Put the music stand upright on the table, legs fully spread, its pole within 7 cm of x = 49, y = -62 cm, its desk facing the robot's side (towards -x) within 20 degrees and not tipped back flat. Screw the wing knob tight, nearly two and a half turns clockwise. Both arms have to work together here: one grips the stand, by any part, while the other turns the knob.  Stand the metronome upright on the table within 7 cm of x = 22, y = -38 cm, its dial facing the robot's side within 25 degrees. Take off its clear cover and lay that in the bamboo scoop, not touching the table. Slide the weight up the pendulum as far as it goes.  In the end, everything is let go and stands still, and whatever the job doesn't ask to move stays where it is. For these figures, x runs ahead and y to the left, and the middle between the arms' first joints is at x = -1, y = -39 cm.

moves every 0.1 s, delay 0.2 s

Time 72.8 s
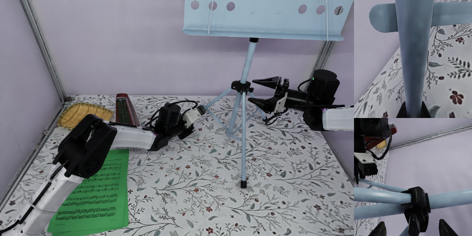C540 R563604407410502544509403521059 L519654433553532578554558439012

R500500501501500500465
R501500500501500500490
R500500500501500500494
hold
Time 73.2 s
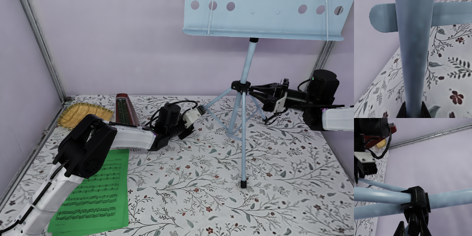C540 R563604408411502545509403521014 L519654433553532578554558439012

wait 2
R500500500480500510500
R500500500459500520500
R501500500440500529500
R501500500429500535500
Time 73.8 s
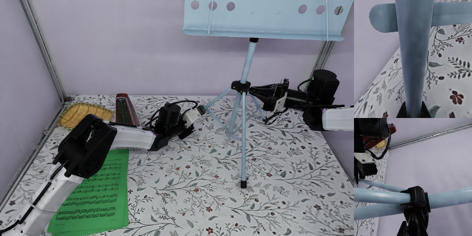C540 R563604408411501545512404526012 L519654433553532578554558439012

R500500500424500537500
R501500500421500538500
R501500500420500539500
R501500501420500539500
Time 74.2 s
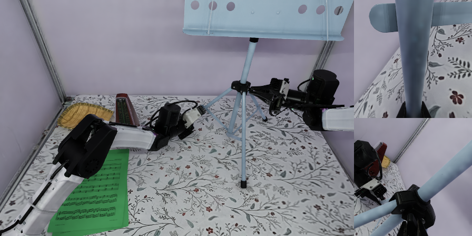C540 R563604408410501545536443574012 L519654433553532578554558439012

R501500501419501539500
R501499501419501539500
R501499501419501539500
R501500502419501539500
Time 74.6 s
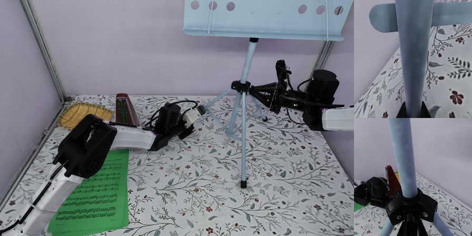C540 R563604408410501544543519588012 L519654433553532578554558439012

R501500502419501539500
R502500502419501539500
R502500502419502539500
R502500502419502539500
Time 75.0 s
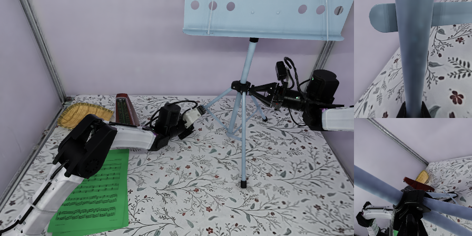C540 R563604408410501544524584548012 L519654433553532578554558439012

R502501502440501529500
R502501502461501519500
R502501502479501510500
R502501502490501505500
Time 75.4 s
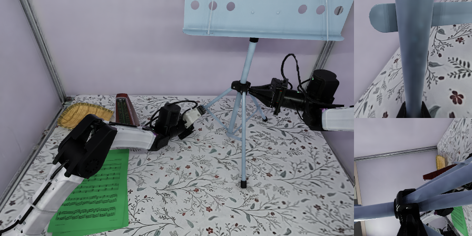C540 R563604408410501544493599484012 L519654433553532578554558439012

R502501502495501502500
R502501502497502501500
R502501502
R502501502
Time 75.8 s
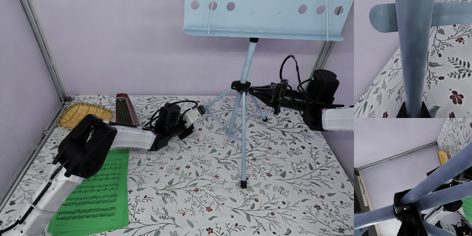C540 R563604408410501544488596473012 L519654433553532578554558439012

R502501502
R502501502
R502501502
R502501501
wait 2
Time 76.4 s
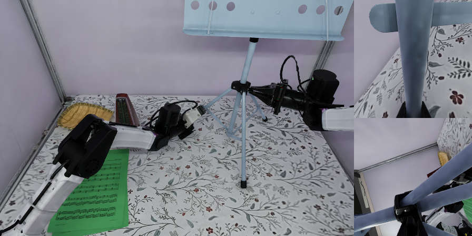C540 R563604408411501545487595472012 L519654433553532578554558439012

R506501496500499500540
R511501494500499500540
R514501492520499490535
R514501490541498480510
